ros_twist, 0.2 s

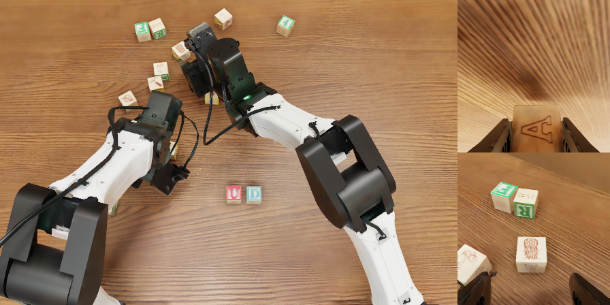R 543 117 63, 71 53 -47, 60 -80 0, 54. L 318 248 40, 23 43 -87, -89 45 -1, 29. Camera 33 48 892, 33 -1 -94, 0 -100 1

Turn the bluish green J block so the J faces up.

right_twist: {linear: {x: 0.000, y: 0.000, z: 0.000}, angular: {x: 0.00, y: 0.00, z: 0.00}}
right_gripper: {position: 0.054}
left_twist: {linear: {x: 0.003, y: -0.006, z: -0.031}, angular: {x: 0.04, y: -0.02, z: -0.09}}
left_gripper: {position: 0.000}
